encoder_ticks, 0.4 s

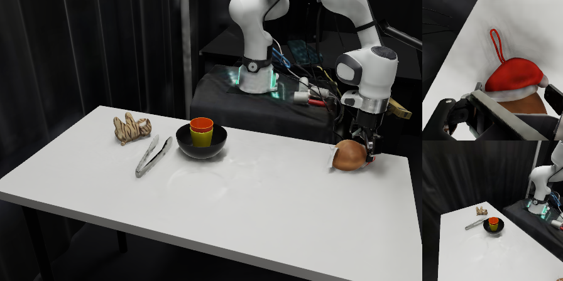R joints 50 34 1 -119 -3 152 110, 364 456 39, 0 1 -100, 84 54 0, 85. Camera 1596 388 756, -81 -29 -51, -35 94 1
2614,2434,2059,693,2019,3772,3297,85

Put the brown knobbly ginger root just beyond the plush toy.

2613,2344,2058,669,2026,3705,3290,85
